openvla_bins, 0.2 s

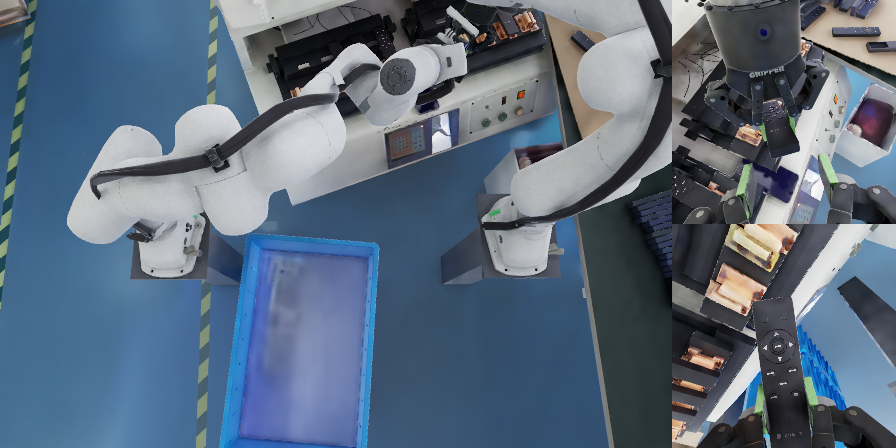R 320 -455 1233, -18 45 88, 85 52 -8, 35. L 279 -410 1153, 48 -39 79, 76 63 -15, 62. Camera 1258, -1 -23 -97

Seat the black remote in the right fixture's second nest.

139 119 137 144 125 106 0 127 130 125 109 144 98 180
